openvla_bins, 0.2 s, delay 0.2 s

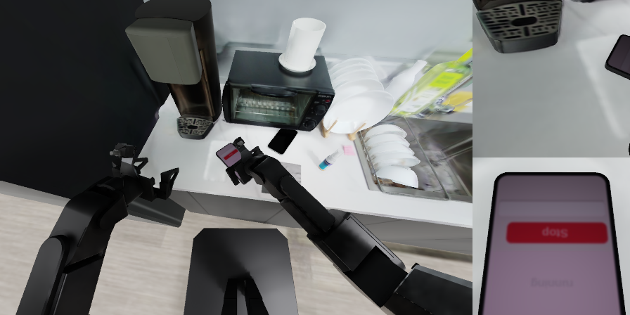R 10 21 561, -45 -10 89, 76 -56 32, 99. L -215 25 421, 26 -43 86, 95 27 -15, 99. Base. Camera 510, 0 -50 -87

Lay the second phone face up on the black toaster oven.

128 128 128 128 128 128 173 128 128 128 128 128 128 253 128 128 128
